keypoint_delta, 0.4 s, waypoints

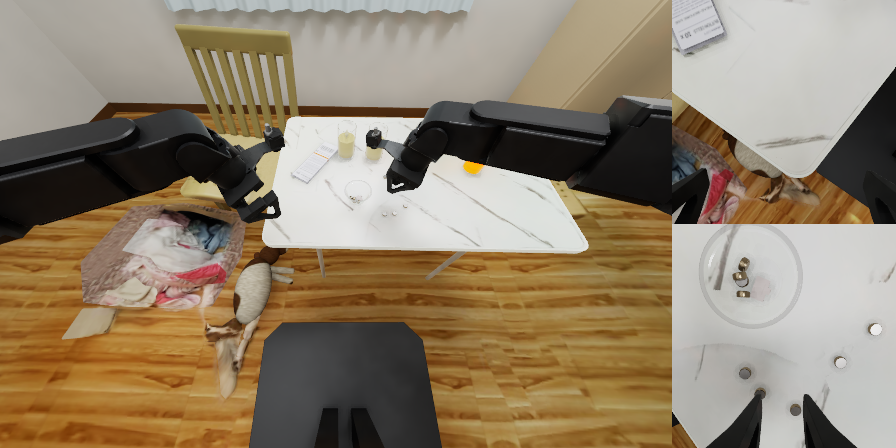R 135 393 331, -20 97 10, 45 0 89, 25. L -148 347 265, 28 94 19, 57 0 -82, 99. Base. Camera 468, 0 87 50, 100 0 0

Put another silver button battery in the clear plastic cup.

R528514489494499498500500505 L500500500503500497497500504 B500500500
